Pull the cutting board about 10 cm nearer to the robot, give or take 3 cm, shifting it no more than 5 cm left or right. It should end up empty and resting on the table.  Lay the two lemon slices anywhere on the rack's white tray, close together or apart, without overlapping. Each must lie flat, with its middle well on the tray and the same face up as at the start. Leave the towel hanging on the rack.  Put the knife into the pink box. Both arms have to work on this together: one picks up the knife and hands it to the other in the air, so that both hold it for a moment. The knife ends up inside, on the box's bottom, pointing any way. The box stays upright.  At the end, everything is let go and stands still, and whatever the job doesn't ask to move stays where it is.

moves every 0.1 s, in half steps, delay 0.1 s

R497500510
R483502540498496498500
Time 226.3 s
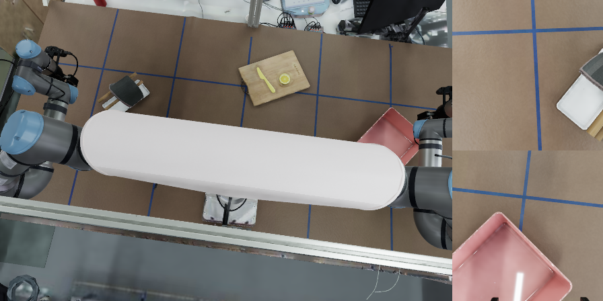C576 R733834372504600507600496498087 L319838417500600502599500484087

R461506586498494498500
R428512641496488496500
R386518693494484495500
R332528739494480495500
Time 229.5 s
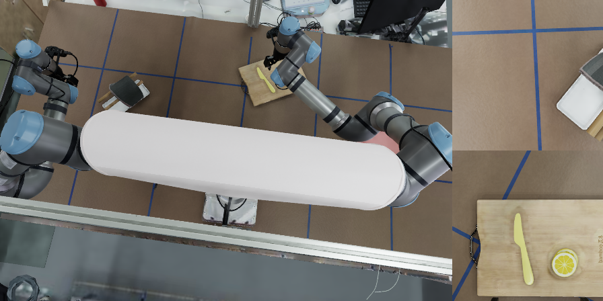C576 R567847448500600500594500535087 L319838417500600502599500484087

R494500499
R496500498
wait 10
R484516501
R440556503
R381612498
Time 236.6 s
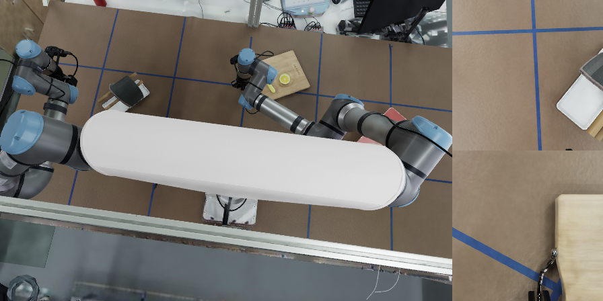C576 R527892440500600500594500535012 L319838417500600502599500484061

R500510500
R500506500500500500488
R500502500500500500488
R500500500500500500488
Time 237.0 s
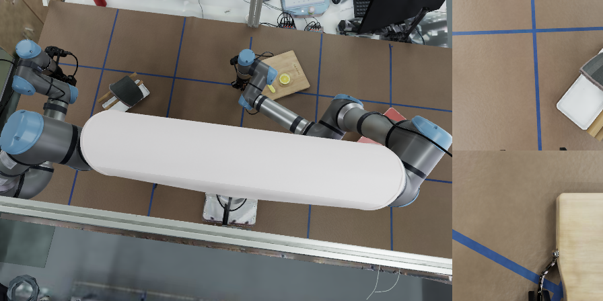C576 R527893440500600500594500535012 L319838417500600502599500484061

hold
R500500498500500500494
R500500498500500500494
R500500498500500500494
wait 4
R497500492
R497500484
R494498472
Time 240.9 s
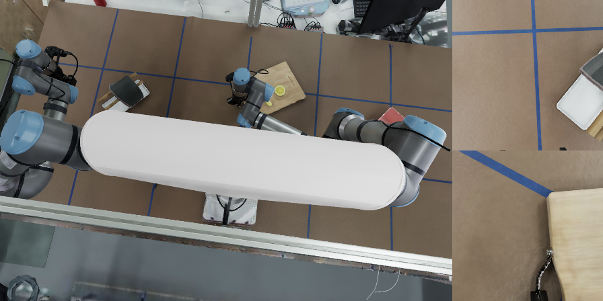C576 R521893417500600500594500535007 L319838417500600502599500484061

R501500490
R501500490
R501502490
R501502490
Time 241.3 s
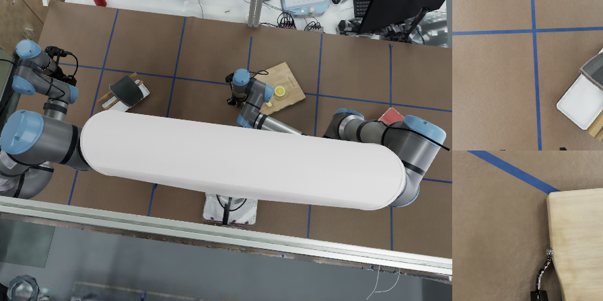C576 R521893416500600500594500535007 L319838417500600502599500484061

R501500490
R501500490
R501500492
R501500494
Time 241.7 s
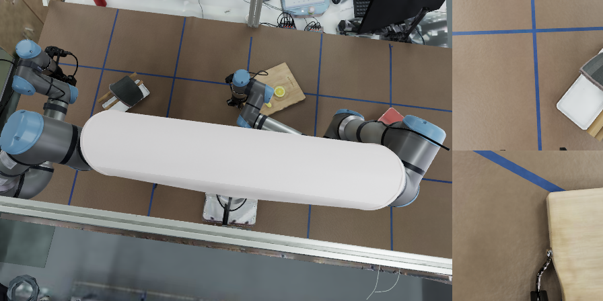C576 R521893415500600500594500535007 L319838417500600502599500484061

R502500496
R504500498
R504502498
R504502498
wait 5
R502500500500500500514
R502500500500500500506
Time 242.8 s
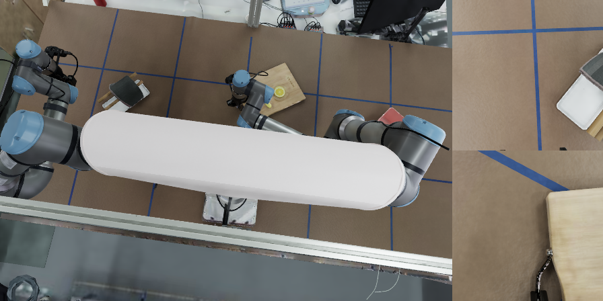C576 R521893415500600500594500535007 L319838417500600502599500484061

R502500500500500500506
R502500500500500500506
hold
hold
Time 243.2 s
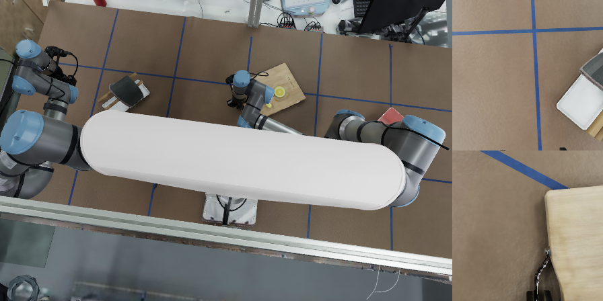C576 R522893414500600500594500535013 L319838417500600502599500484061

hold
hold
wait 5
R500492502 L500500500500500500484
R500484502 L500500500500500500484
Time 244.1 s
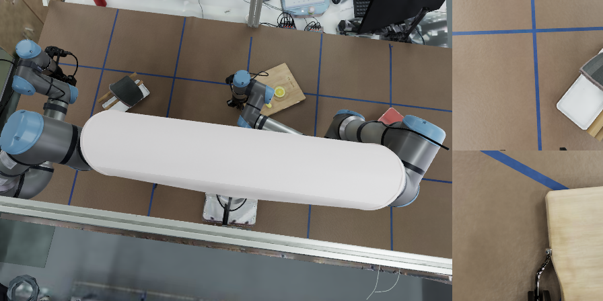C576 R521893414500600500594500535013 L319838417500600502599500484061

R500476502 L500500500500500500484
R500470502
R500470502
R500470500
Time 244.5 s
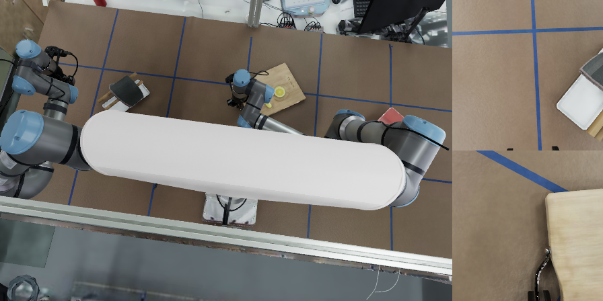C576 R521890414500600500593500536013 L319838417500600502599500484045

R502472500
R502476500
R502478500500502500540
R504482502500502500540
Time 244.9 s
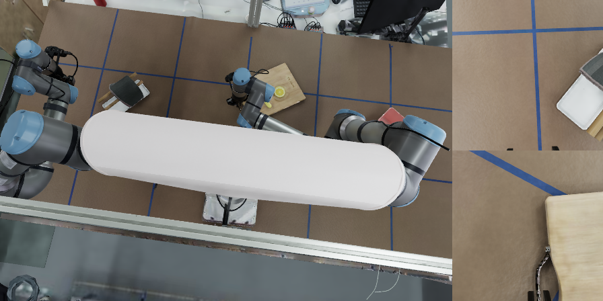C576 R521887414500600500593500536013 L319838417500600502599500484045

R504484502500502498540
R504486502500502498540
R504486500500500498540
R502486502500500500528
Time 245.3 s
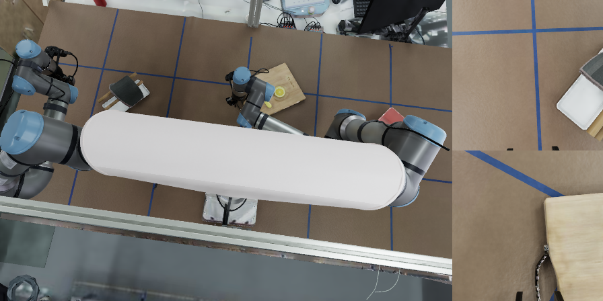C576 R521885414500600500594500535052 L319838417500600502599500484045

R502486502500500500514
R502486502500500500513
R502488502500500500505
R502490500
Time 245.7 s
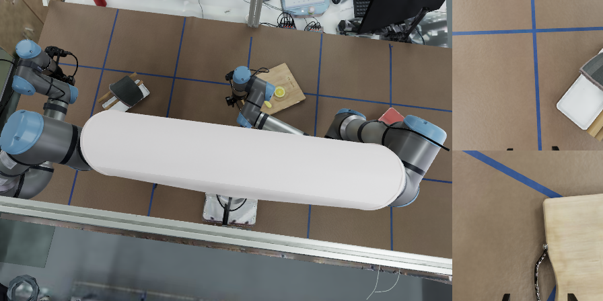C576 R521884414500600500594500535066 L319838417500600502599500484045

R502492500
R502492500
R502492500
R502492502
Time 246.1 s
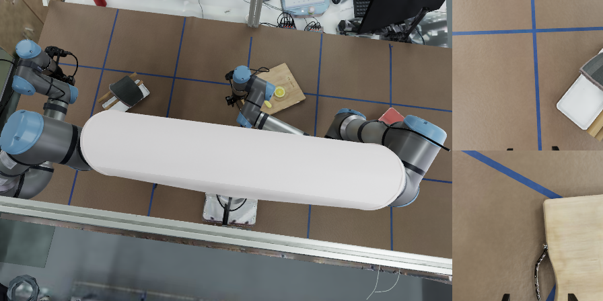C576 R521883414500600500594500535066 L319838417500600502599500484045

R502492502
R502492502
R502490502
R502490500
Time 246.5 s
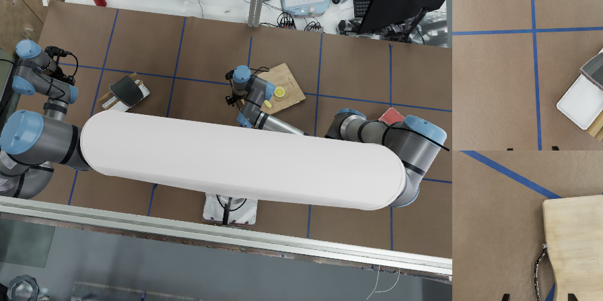C576 R521882414500600500594500535066 L319838417500600502599500484045

R502490500
R502494500
R502496502
hold
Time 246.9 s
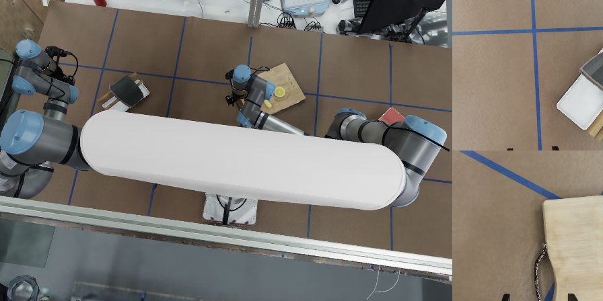C576 R521881414500600500594500535066 L319838417500600502599500484045

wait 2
R506498503500504500500
R523494508498512500500
R546486518498524500500
R577478530498538500500
R608468539496554502500
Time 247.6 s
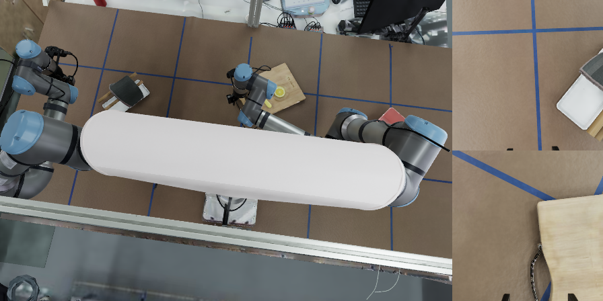C576 R524880416500600500595500530066 L319838417500600502599500484045

R637458548496568502500
R663446552494582503500
R683436552494594503500
R699424549492604505500
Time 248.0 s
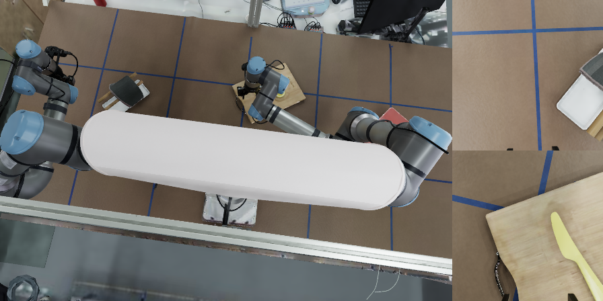C576 R541874422499600498600501501066 L319838417500600502599500484045

R710414542492612505500
R716406534493616507500
R717398523491618507500
R714394512491620507500
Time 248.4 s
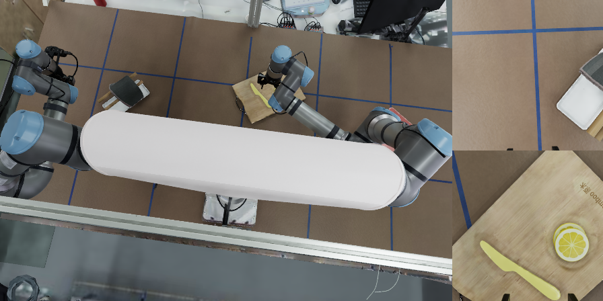C576 R566864427495600497590503456066 L319838417500600502599500484045

R705392500489618509500
R692392491489614509500
R677394483489608509500
R659400476491600509500
